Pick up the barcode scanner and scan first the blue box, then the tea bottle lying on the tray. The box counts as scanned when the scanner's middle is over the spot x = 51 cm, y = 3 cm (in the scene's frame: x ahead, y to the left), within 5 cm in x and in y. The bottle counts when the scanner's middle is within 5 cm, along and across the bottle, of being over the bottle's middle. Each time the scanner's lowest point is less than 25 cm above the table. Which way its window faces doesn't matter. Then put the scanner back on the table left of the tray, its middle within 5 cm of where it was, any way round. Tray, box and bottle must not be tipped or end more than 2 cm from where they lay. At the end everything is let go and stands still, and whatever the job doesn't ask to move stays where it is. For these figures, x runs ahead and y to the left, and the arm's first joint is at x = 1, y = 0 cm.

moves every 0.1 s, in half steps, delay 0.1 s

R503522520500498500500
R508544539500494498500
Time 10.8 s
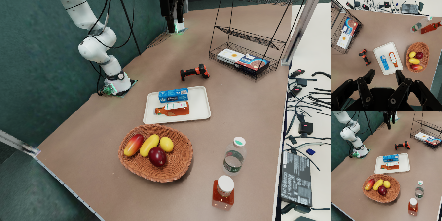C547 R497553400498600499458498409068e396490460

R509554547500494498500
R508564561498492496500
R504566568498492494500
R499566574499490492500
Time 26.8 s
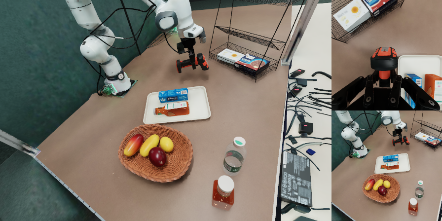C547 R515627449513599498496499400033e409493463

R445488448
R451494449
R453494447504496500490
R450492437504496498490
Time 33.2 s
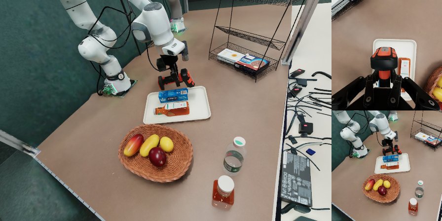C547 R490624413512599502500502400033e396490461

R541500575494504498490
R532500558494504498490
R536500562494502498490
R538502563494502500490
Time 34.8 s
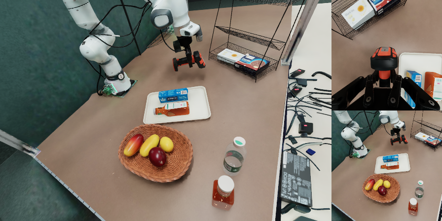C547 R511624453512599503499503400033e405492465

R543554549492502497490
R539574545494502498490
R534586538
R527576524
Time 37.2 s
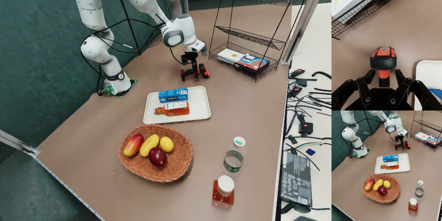C547 R519653462513599500498500400068e428503461

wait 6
R496470500
R492442499
R486406499
R478378501
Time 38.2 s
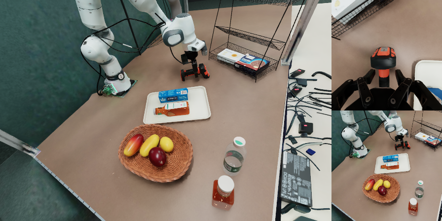C547 R519650462513599499499500400068e426502461

R474368504
R469368508
R469388510
R471406510
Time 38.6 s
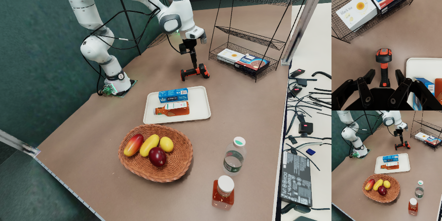C547 R518632461513599498497498400068e415496464

R477442511506496500500
R483472511506496500500
R489492511506496500500
R491502513508498503500
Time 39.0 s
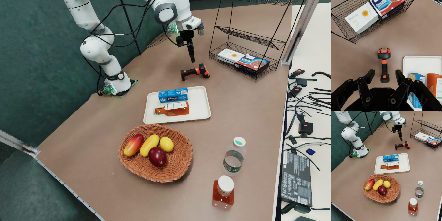C547 R516623461514599497497497400068e406492466

R495500512508498503500
R499498512508498501500
R499498510506496500500
R499496508
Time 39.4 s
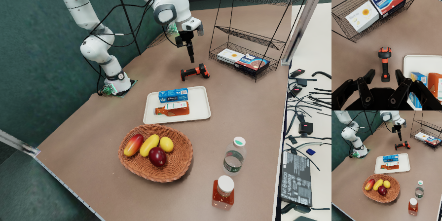C547 R515623462513599499498499400068e406492466

R500496504
hold
hold
hold
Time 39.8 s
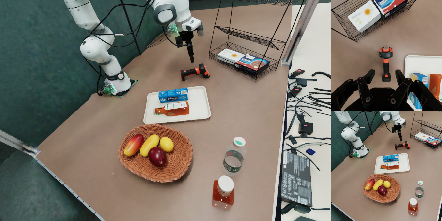C547 R515623462513599500499500400068e406492466

hold
hold
hold
hold
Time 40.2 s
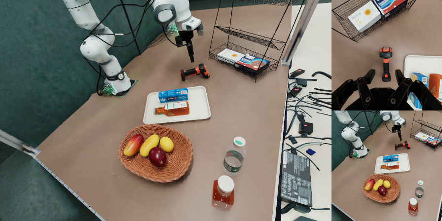C547 R515623462513599500499500400068e405492466

hold
hold
hold
hold
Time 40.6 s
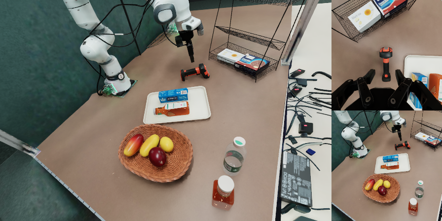C547 R515623462513599500499500400068e405492466

hold
hold
hold
hold
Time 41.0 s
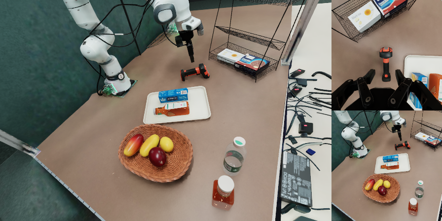C547 R515623462513599500499500400068e405492466

hold
hold
hold
hold
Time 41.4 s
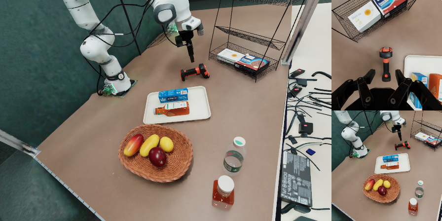C547 R515623462513599500499500400068e405492466

done
